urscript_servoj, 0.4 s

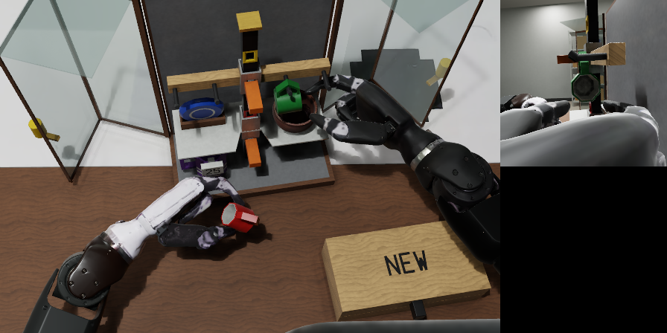R joints -49 -28 43 29 45 -4 7, 551 -26 172, -4 96 28, 100 6 -5, 34, tips -27 89 163, -28 146 171, -36 102 114, -47 103 106, -63 105 95. L joints -20 25 -20 8 -7 -13 -24, 421 78 93, -22 -95 -20, 87 -29 40, 30, tips 15 105 154, 13 160 153, 27 113 100, 43 111 100, 65 111 101. Camera 97 54 858, 46 0 -89, 1 -100 0
servoj([-0.8535, -0.4901, 0.7575, 0.5069, 0.7811, -0.0731, 0.1143]) # right
rq_move(156) # right
set_thumb([-0.027, 0.089, 0.163]) # right
set_index([-0.028, 0.146, 0.171]) # right
set_middle([-0.036, 0.102, 0.114]) # right
set_ring([-0.047, 0.103, 0.106]) # right
set_little([-0.063, 0.105, 0.095]) # right
servoj([-0.3565, 0.4321, -0.3470, 0.1350, -0.1300, -0.2194, -0.4185]) # left
rq_move(164) # left
set_thumb([0.015, 0.105, 0.154]) # left
set_index([0.013, 0.160, 0.153]) # left
set_middle([0.027, 0.113, 0.100]) # left
set_ring([0.043, 0.111, 0.100]) # left
set_little([0.065, 0.111, 0.101]) # left

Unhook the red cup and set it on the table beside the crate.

servoj([-0.8529, -0.4943, 0.7600, 0.4920, 0.7744, -0.0640, 0.0946]) # right
rq_move(137) # right
servoj([-0.4322, 0.4758, -0.4538, 0.0747, 0.0437, -0.1871, -0.4839]) # left
rq_move(209) # left
